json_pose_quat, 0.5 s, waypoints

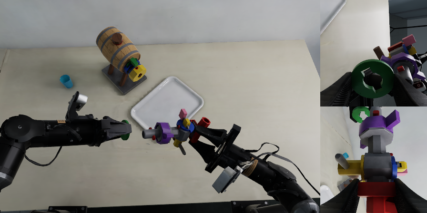R 194 -103 280, 52 85 3, 41 -28 87, 42. L 207 90 305, 20 -84 -50, -10 -53 84, 51. Camera 2 -4 857, 44 -1 -90, -3 -100 0
{"right": {"position": [0.194, -0.103, 0.280], "rotation": [0.012, 0.355, 0.598, 0.718], "gripper": 0.042}, "left": {"position": [0.207, 0.090, 0.305], "rotation": [0.486, 0.867, 0.005, 0.112], "gripper": 0.051}}

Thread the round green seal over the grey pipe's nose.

{"right": {"gripper": 0.028}, "left": {"position": [0.187, 0.067, 0.342], "rotation": [0.540, 0.837, 0.004, 0.089], "gripper": 0.038}}
